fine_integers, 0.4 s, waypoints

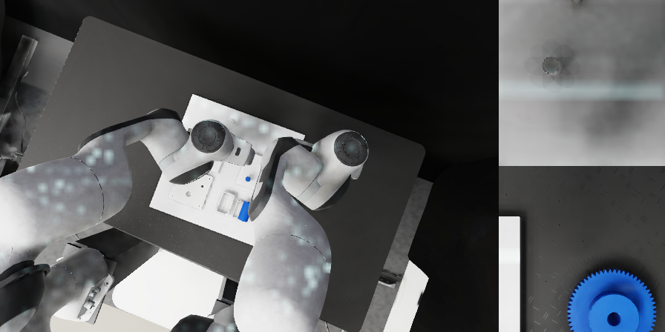R 569 -292 85, -1 0 -100, 0 -100 0, 55. L 505 -20 46, 2 0 -100, 1 -100 0, 11. Camera 448 -132 910, 4 2 -100, 35 -94 0
56928,-29249,8508,31409,12,-80,5486,50538,-2000,4601,-31411,-96,-311,1126

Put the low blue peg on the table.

56094,-21663,9227,31437,61,-65,5617,45021,4623,6657,-31437,-86,59,0
